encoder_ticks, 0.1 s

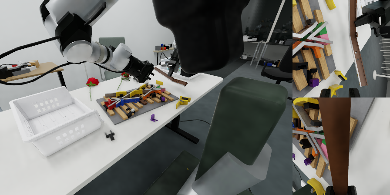R joints -36 -67 52 -69 -125 57 -124, 267 -295 109, -6 62 -78, 23 -75 -62, 15. L joints -48 48 -69 -103 93 23 78, 225 -42 177, -3 -84 -55, -31 -51 80, 23. Camera -295 509 447, 62 -62 -48, -70 -71 0
1636,1289,2635,1266,631,2698,633,15,1504,2591,1266,879,3107,2306,2934,23

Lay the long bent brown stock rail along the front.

1653,1305,2613,1276,594,2708,605,0,1533,2575,1298,906,3202,2334,3001,24
